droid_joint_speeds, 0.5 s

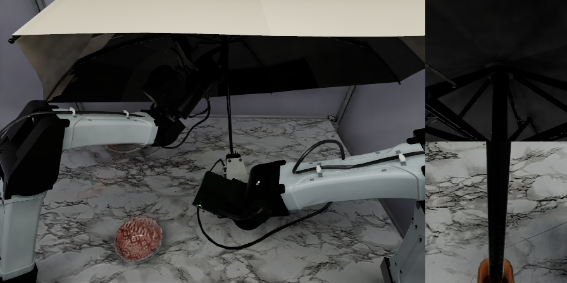R joints 76 102 74 -44 45 62, 211 -63 139, 74 4 -67, 9 -100 4, 22. L joints -47 118 92 56 -7 -37, 420 -28 431, 66 -55 51, -74 -37 56, 16. Camera -184 -2 647, 76 -1 -65, 0 -100 1

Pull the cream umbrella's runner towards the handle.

[-0.02, -0.27, -0.01, 0.81, 0.55, -0.99, 1.00, -0.04, -0.06, 0.23, -0.50, -0.13, -0.27, 1.00]
